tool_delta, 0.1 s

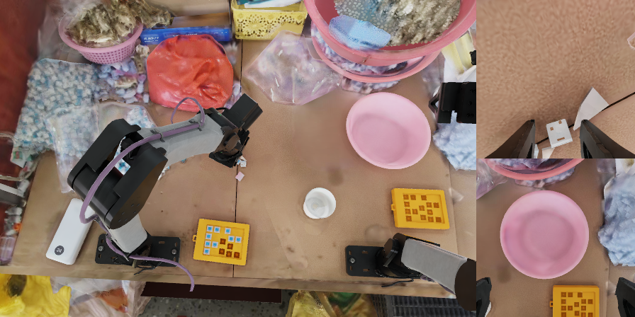R 409 543 288, 2 89 46, 100 0 -4, 90. L -16 826 303, 11 98 18, 45 -21 87, 30. Camera 842, 0 95 32, 100 0 0

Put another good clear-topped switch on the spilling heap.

R500500500 L500495505501502500495
